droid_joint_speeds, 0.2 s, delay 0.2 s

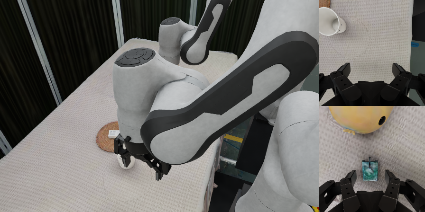R joints -8 17 17 -143 -14 159 38, 459 -150 37, 0 0 -100, -87 -48 0, 58. L joints 7 -25 10 -164 7 139 57, 327 344 170, 0 1 -100, -100 2 0, 85. Camera 147 643 692, 31 -69 -66, -91 -41 1

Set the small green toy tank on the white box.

[0.04, 0.09, -0.05, 0.02, -0.06, 0.07, 0.05, 0.32, 0.00, 0.00, 0.00, 0.00, 0.00, 0.00, 0.00, 0.00]
